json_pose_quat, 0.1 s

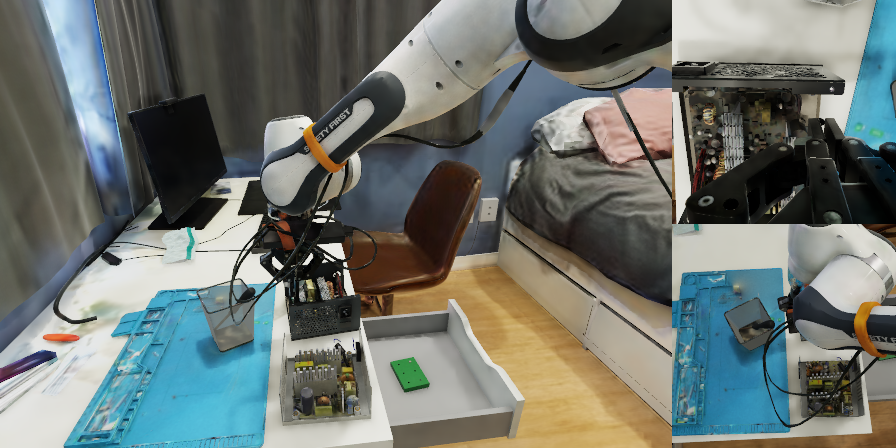R 640 260 100, -1 3 -100, 21 98 3, 4. Camera -1 456 535, 83 -38 -40, -43 -90 -2
{"arm": {"position": [0.640, 0.260, 0.100], "rotation": [0.005, -0.107, -0.994, -0.017], "gripper": 0.004}}

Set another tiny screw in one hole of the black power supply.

{"arm": {"position": [0.635, 0.265, 0.079], "rotation": [-0.002, -0.115, -0.993, -0.028], "gripper": 0.000}}
